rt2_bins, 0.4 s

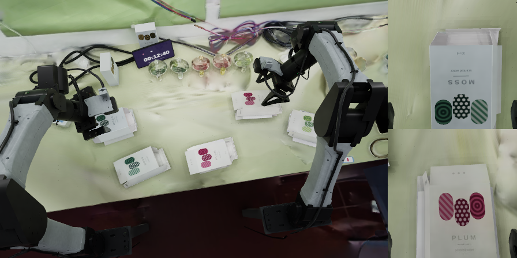R 397 -271 94, -16 59 -79, 96 -10 -26, 98. L 377 249 104, 21 -33 -92, -97 -21 -15, 98. Camera 62 3 809, 31 -4 -95, -14 -99 0

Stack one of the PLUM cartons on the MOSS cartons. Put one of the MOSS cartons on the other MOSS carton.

0 128 128 129 128 128 128 0 128 128 128 128 128 128 0
